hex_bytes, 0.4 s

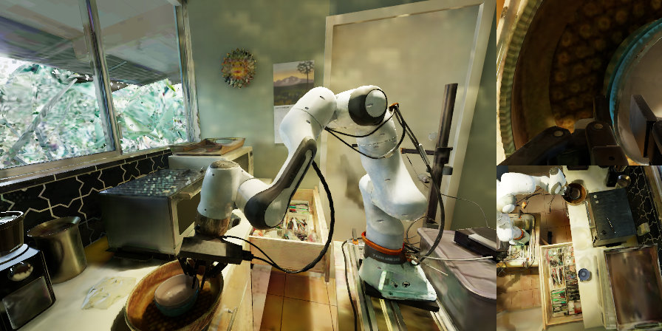R -154 429 466, -27 96 -3, -96 -27 -12, 20. Camera 495, -1 21 98, 100 4 0

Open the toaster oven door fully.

7F2808608800800800C65
